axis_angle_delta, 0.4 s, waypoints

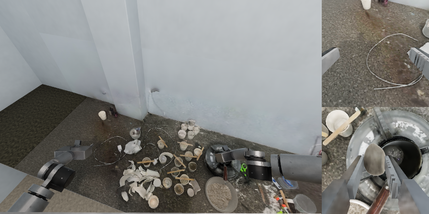R 472 -366 152, 41 8 -91, 22 -97 1, 22. L 501 445 216, 74 4 -67, 3 -100 -2, 77. Base. Camera 81 -1 956, 71 0 -71, 1 -100 0

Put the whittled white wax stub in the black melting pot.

right position: 1.0 -3.5 0.9; rotation: 0.09 0.02 -1.00 9.2; gripper: 0.0
left position: 0.0 0.0 0.0; rotation: 0.84 -0.11 -0.54 0.1
base: 0.0 0.0 0.0
